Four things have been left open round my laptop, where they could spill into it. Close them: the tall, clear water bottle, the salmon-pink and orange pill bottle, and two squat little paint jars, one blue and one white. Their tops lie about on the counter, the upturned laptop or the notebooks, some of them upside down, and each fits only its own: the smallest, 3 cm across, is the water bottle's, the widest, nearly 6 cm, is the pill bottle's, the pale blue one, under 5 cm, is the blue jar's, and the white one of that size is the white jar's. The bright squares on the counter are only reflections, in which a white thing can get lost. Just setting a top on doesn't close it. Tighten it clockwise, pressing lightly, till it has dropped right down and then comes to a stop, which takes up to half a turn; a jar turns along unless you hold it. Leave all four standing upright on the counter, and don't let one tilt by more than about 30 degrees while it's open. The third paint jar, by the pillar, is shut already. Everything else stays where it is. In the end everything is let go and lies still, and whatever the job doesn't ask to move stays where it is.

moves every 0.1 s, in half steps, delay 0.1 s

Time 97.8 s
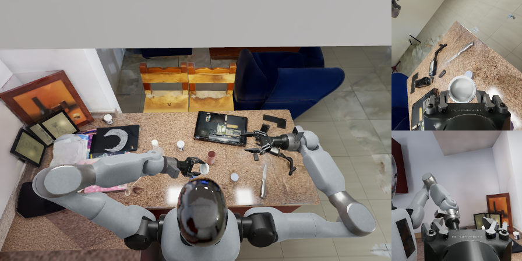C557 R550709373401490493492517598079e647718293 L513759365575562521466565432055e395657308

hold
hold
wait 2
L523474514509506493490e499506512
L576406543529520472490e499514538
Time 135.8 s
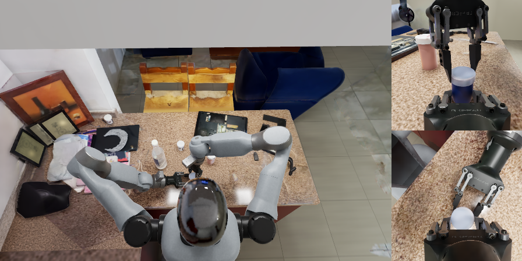C557 R497805371487599490439500579047e588696369 L499814372588541521524500403041e388703345

R500504498500520500490
R500502498500520500490
R500502498500520500490e495476493
R498502498500528500490e470432481
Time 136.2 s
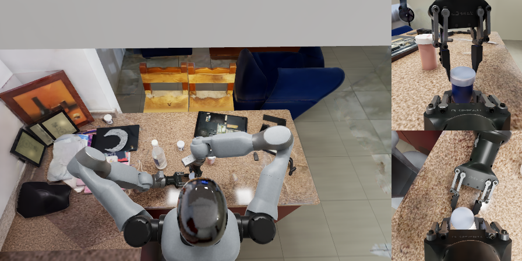C557 R497805371486599492452500588047e587691367 L499814372588541521524500403041e388703345

R500502500502534500490
R500504500502540498490
R500504498500546498490e450424471
R500502500502552498490e450432471
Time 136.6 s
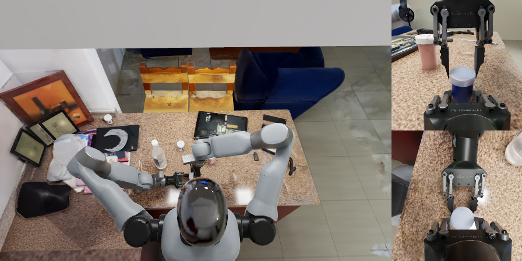C557 R497805371484599497482501598047e582679363 L499814372588541521524500403041e388703345

R502502500502556500490
R500500500500500500490
R500500500500500500490
R500500502500516500490
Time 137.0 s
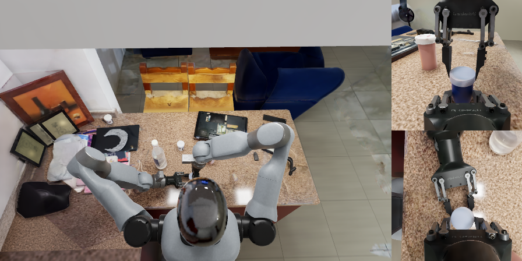C557 R497805370484599499500501600047e578673360 L500814372589541521523500403041e388703345

R500498502502506500490
hold
hold
R500498502500516500490
R500498502500532500490
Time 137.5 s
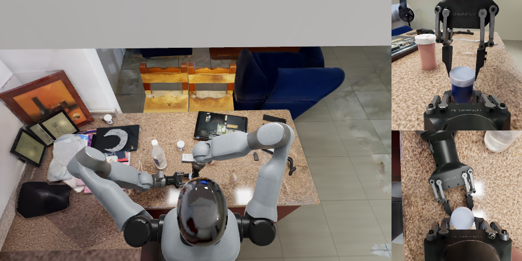C557 R497805370484599501508500600047e577672360 L500814372589541521523500403042e388703345

R500498502500522500490e475470484
Re477474486
hold
hold
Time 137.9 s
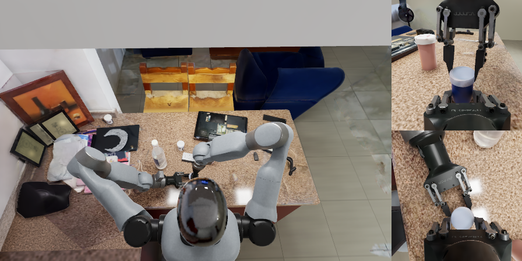C557 R497805370484599502517501598046e574669358 L500814372589541521523500403041e388703345

hold
R500500502502500500521 L500502500500500500531
R500500502502500500521 L500502500500500500531
R500500500500500500518 L500502500500500500528
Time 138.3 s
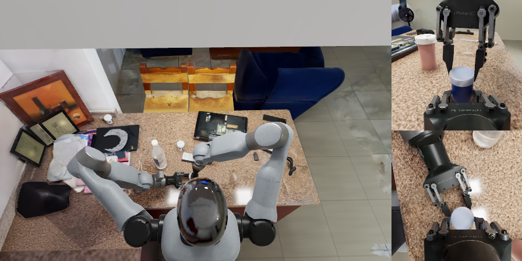C557 R497804371484599503518500598060e574669358 L500814372589542521523499403061e388703345

R500502496498500500505 L500500500500500500510
hold
hold
hold
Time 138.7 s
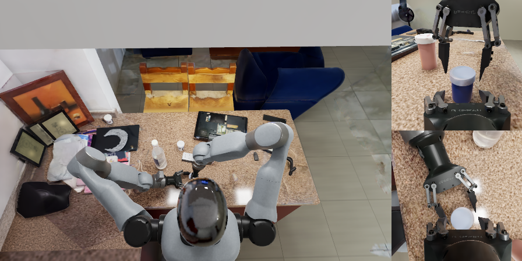C557 R497804371484599503518500598065e574668357 L500814372588542521523500403071e386702343

hold
R500478500500500500507 L480478494
R500456500500500500507 L463456491
R498442504502500500505e483436446 L453444490e433478400
R498442500e471430439 L455444488e428490387
R504466504 L474464494
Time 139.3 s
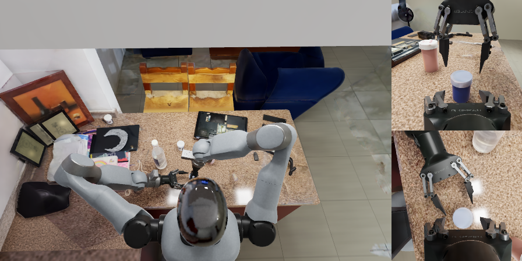C557 R496795370484599502518501598072e573662352 L491805370588542521523499403071e380698333

R504488502 L496486500
L500500496
hold
hold
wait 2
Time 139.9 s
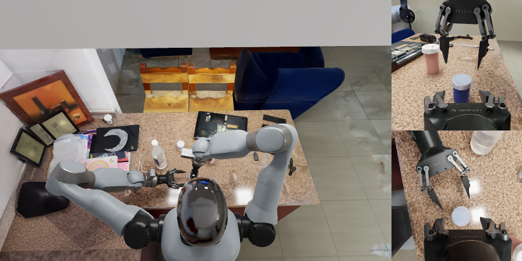C557 R497794371485599503518500598072e572658349 L490804369588542521523500403071e376698327

hold
hold
hold
hold
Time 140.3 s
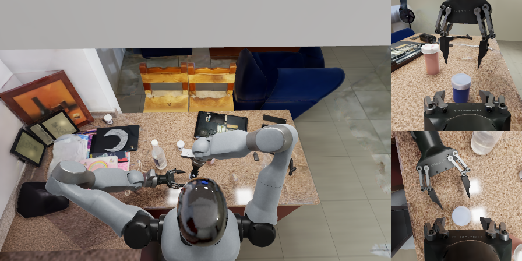C557 R497794371485599503518500598072e572658349 L490804369588542521523499403071e376698326

hold
hold
hold
hold
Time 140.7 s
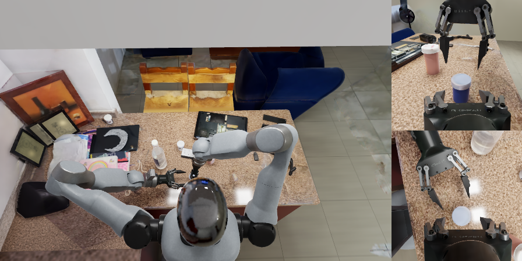C557 R497794371485599503518500598072e572658349 L490804369588542521523500403071e376698326

done
